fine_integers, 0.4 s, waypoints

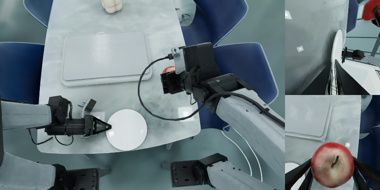R 319 -152 132, 59 15 -79, 24 -97 0, 78. L 178 97 21, 2 -91 -42, -3 -42 91, 9. Camera 52 -7 611, 39 -6 -92, -7 -100 4
31890,-15221,13192,-28830,-3434,-9740,7766,17782,9748,2105,20066,-199,353,905

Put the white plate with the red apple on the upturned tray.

31861,-15227,13173,-28833,-3437,-9732,7275,17058,9618,2123,20132,279,-66,0
